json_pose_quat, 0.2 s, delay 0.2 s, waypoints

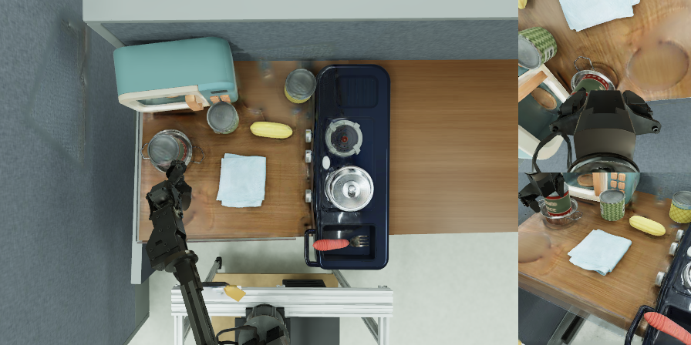R 329 171 97, 33 15 -93, -88 41 -24, 51. Camera 348 -10 748, -2 2 -100, -2 -100 -2
{"arm": {"position": [0.329, 0.171, 0.097], "rotation": [0.182, -0.544, 0.819, -0.027], "gripper": 0.051}}

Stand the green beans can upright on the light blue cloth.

{"arm": {"position": [0.326, 0.170, 0.097], "rotation": [0.151, -0.844, 0.506, -0.096], "gripper": 0.050}}
